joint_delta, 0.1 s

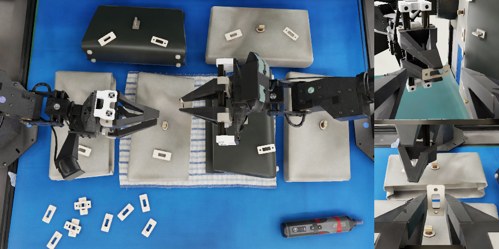R joints 0 3 42 -1 -33 1, 6 22 189, 1 98 -21, 100 -1 0, 14. L joints -5 -14 63 -1 -40 88, -26 83 197, -6 -98 -17, -3 17 -99, 52. Camera -159 12 778, 21 1 -98, 1 -100 -1

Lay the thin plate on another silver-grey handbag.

R488466441489719512486 L447387510517725445501
